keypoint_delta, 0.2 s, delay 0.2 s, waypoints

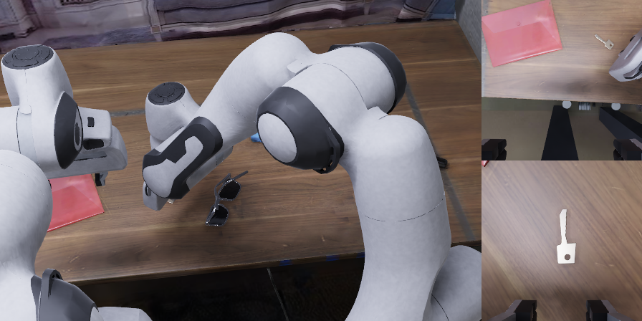R -134 1075 801, 0 100 0, 48 0 88, 35. L -290 852 642, 1 100 -2, 99 -1 16, 78. Camera 1148, 0 78 63, 100 0 0

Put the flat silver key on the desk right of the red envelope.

R499501501498501497502501505
